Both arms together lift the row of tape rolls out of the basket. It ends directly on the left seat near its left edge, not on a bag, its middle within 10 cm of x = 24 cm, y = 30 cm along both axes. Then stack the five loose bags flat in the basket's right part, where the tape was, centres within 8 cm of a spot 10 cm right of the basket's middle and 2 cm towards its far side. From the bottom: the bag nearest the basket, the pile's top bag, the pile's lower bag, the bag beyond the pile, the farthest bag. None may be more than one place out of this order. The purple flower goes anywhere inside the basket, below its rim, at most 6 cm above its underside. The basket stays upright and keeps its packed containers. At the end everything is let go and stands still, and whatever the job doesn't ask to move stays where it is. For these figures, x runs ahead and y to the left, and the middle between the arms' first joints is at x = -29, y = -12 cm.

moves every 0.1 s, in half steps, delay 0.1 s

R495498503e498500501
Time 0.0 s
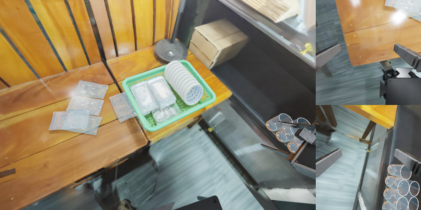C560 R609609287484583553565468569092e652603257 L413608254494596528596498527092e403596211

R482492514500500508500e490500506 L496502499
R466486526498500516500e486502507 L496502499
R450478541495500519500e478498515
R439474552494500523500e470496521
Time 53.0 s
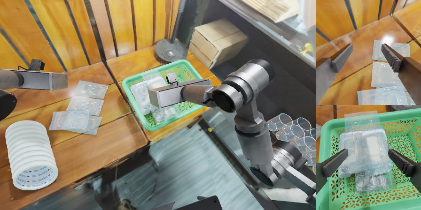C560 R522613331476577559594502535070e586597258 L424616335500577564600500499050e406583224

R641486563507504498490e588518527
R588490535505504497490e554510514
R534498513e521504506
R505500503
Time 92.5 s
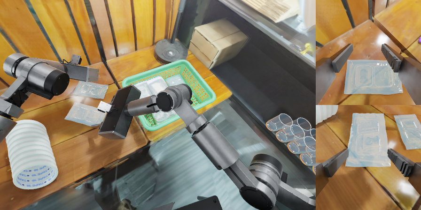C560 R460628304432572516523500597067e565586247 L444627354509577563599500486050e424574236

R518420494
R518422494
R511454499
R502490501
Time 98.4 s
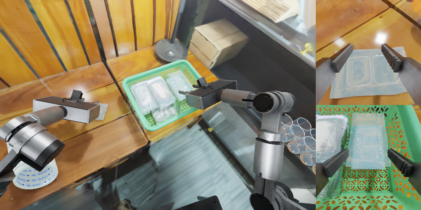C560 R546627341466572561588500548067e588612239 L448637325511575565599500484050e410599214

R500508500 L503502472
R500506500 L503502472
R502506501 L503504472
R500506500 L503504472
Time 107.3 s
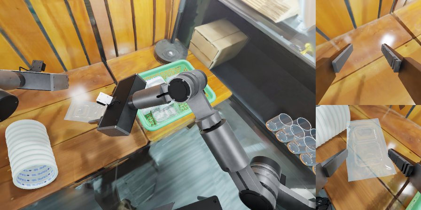C560 R462612302431570516522500597070e564585245 L425617335500577564600501499050e406583224

hold
hold
hold
R508500508500504500490e502504501
R534500536500514500490e508512500
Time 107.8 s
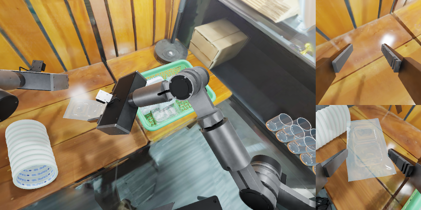C560 R463611302431570517523499597070e564585246 L425617335500577564600501499050e406583224

R568502571500528500490e516522500
R603508597498542499490e523532500
R635512609498552499490e530540497
R665516613499560498490e534544494
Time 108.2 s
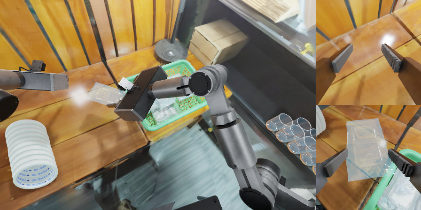C560 R480611319437570533546500589070e567590245 L425617335500577564600501499050e406583224

R686516604499564498490e535544493
R696514588501564498490e536544489
R692514566500560500490e535542486
R672508545502552501490e532534488
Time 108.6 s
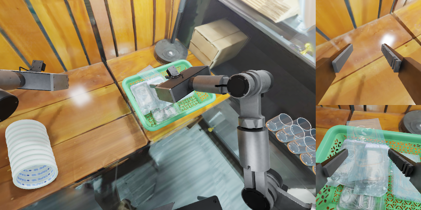C560 R520614340459571558582500558070e575599244 L425617335500577564600501499050e406583224

R634506526502540499490e525526490
R581504513501524498490e514514495
R530502504500508500490e505504497
R504500501
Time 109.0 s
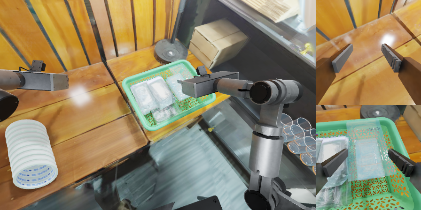C560 R544615345476571566594499535070e579605242 L425617335500577564600501499050e406583224

hold
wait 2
R500512500
R502524501
R500516500
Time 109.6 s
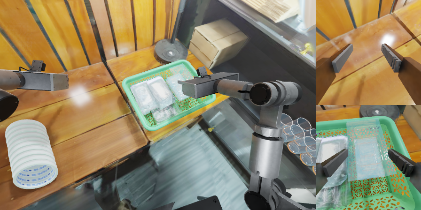C560 R544617345475570567594500535070e580605241 L425617335500577564600501499050e406583224

R500516500
R499524502
R502516501
R502516501500502500490
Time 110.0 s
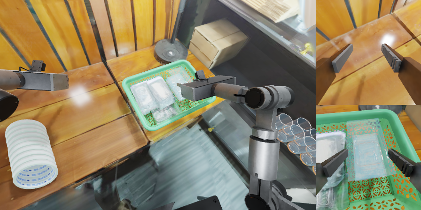C560 R544621345475571566594500535070e581607239 L425617335500577564600501499050e406583224

R499524502
R500516500
R502516501
R501524502
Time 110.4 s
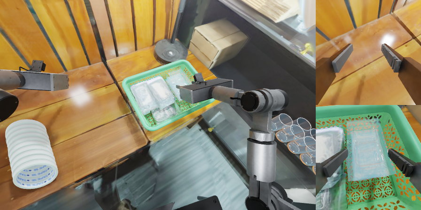C560 R544625345476570567594500534070e581608238 L425617335500577564600501499050e406583224

R500516500
R500512500
R500516500
R500510500500502500514
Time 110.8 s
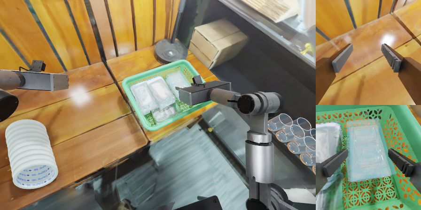C560 R545628345476570567594500534070e582609236 L425617335500577564600501499050e406583224

R500502500500502500511
R500500500500500500505
hold
hold
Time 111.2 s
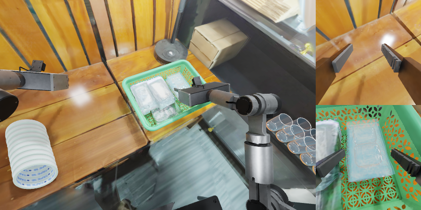C560 R545629345476570567594500533080e582610236 L425617335500577564600501499050e406583224

hold
R500492500
R500484500
R500462500
R500444500
R499440502
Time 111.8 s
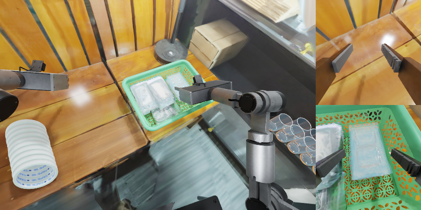C560 R545623345476571566594500533080e581607238 L425617335500577564600501499050e406583224

R499440502
R500438500
R500438500
R500466500
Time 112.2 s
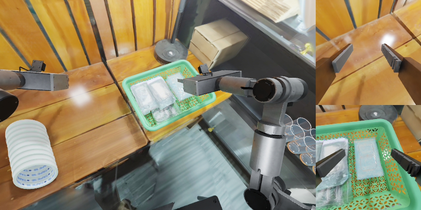C560 R545612345476571566594500533080e579603243 L425617335500577564600501499050e406583224

R499492502
hold
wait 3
L511502507502500494500e504504501
L539506525504498476500e517508506
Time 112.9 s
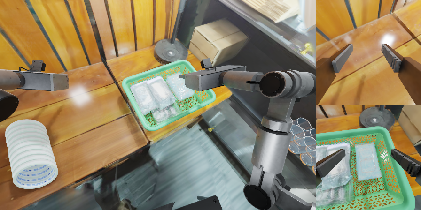C560 R544608345476570567594500533080e578601245 L425616335501577564600500499050e407583224

L577506547507494456500e536510513
L608502563508490438500e553512520
L624498573507484423500e564512523
L629492577507478415500e573512521
